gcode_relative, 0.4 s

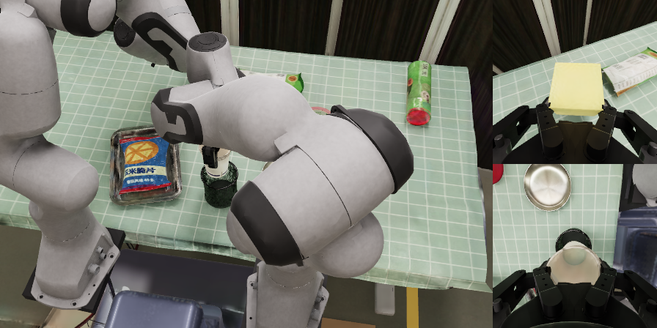R 222 -35 197, 0 0 -100, -100 -5 0, 65. L 571 127 125, 59 -24 -77, -39 -92 -1, 61. Camera -462 -258 1155, 56 13 -82, 21 -98 0

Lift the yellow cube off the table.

T1 G91 G1 X0.4 Y-0.6 Z0.2 A0.0 B0.0 C0.0 S64.4
T2 G91 G1 X0.1 Y0.4 Z-0.4 A0.0 B0.1 C0.0 S60.0
